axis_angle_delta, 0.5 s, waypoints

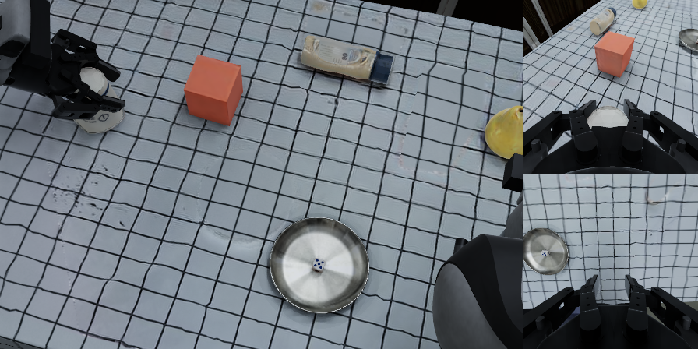R 359 -222 172, 0 0 -100, -3 -100 0, 40. L 551 322 59, 30 -68 -67, -91 -41 0, 44. Camera 124 -24 844, 41 11 -91, 27 -96 0

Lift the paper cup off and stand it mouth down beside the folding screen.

right position: 0.0 0.0 0.0; rotation: -0.59 0.72 0.37 0.1; gripper: 4.0
left position: -0.2 -0.1 0.1; rotation: 0.17 -0.15 0.97 0.1; gripper: 8.5
